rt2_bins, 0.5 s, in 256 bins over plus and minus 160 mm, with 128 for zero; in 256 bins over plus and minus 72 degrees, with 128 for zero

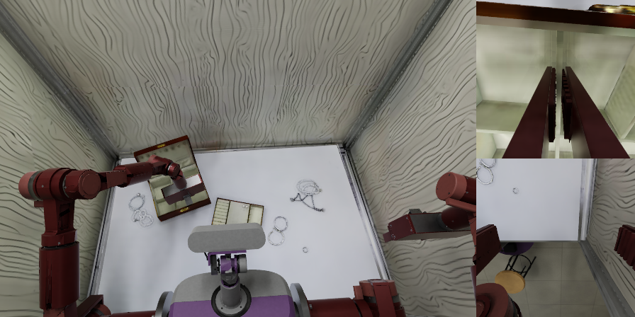R 183 -482 410, 2 1 -100, -1 -100 -1, 92. L 469 186 37, 0 0 -100, -36 93 0, 4. Camera 52 -20 1142, 48 -2 -87, -6 -100 -1

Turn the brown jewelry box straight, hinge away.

0 128 128 128 128 128 128 0 116 136 128 128 128 99 255
